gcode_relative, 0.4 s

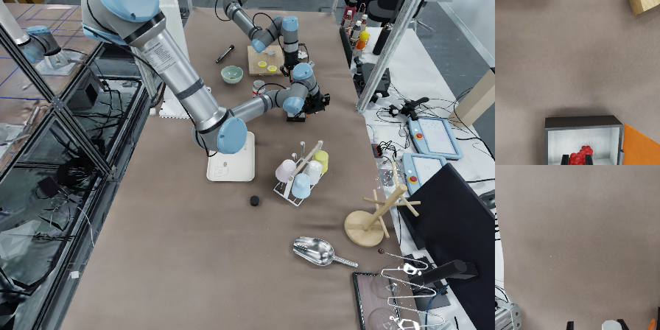R 719 -154 123, 45 24 -86, -88 0 -47, 44. L 600 125 92, 18 -14 -97, 98 0 18, 18. Camera 413 -1138 1000, -3 58 -81, 100 6 0

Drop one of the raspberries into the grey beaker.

T1 G91 G1 X0.0 Y0.0 Z0.0 A0.0 B0.0 C0.0 S43.9
T2 G91 G1 X0.7 Y-0.1 Z86.6 A0.0 B0.0 C0.0 S0.4
